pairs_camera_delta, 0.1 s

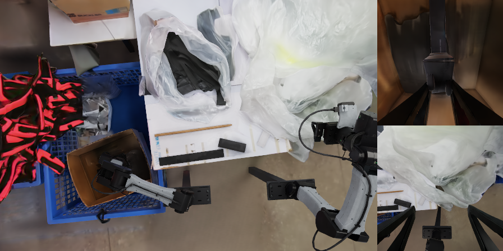R 474 -6 961, -6 -39 92, 100 -7 4, 98. L -376 214 1621, -12 9 99, -35 -94 4, 36. Camera 2019, 1 -4 -100

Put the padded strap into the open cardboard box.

R: position x=+0 y=+0 z=+0 grip=+1 | L: position x=+44 y=-8 z=+36 rotation rx=+2.3 ry=+6.3 rz=-0.7 grip=-11
